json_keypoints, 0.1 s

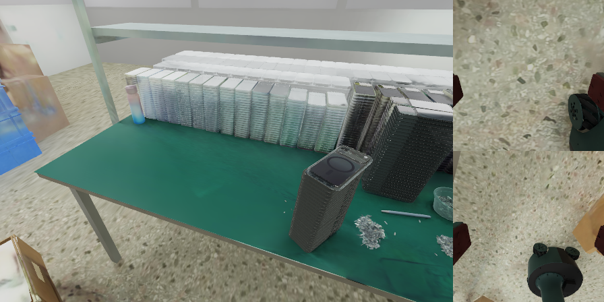R 356 -779 121, 0 0 -100, -99 -13 0, 86. L 363 412 -340, 23 1 -97, -2 -100 -1, 86. Base. Head 0 35. Camera 423 1 555, 82 0 -57, 0 -100 0
{"right": {"points": [355.9, -779.2, 240.7, 408.3, -772.1, 120.6, 303.2, -785.9, 120.7]}, "left": {"points": [335.1, 410.8, -223.2, 362.2, 359.1, -340.6, 364.2, 465.0, -339.0]}, "base": [0.0, 0.0, 0.000], "head": [0.000, 0.611]}

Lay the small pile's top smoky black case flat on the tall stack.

{"right": {"points": [355.9, -779.1, 240.7, 408.3, -772.0, 120.6, 303.2, -785.8, 120.7]}, "left": {"points": [335.0, 410.8, -223.2, 362.2, 359.1, -340.6, 364.1, 465.1, -339.0]}, "base": [9.9, 0.4, 0.014]}
